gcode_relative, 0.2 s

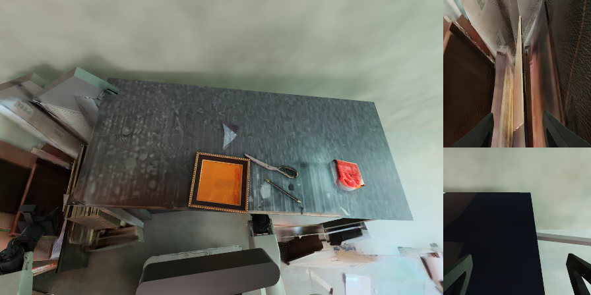R 443 -249 -235, 93 -2 -38, -2 -100 1, 89. L 392 541 -231, 79 -5 -61, -9 -100 -2, 46. Camera 178 22 726, 41 -16 -90, -12 -98 12

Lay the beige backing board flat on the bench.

T2 G91 G1 X15.3 Y-1.7 Z-23.1 A0.2 B-4.5 C0.2 S46.4
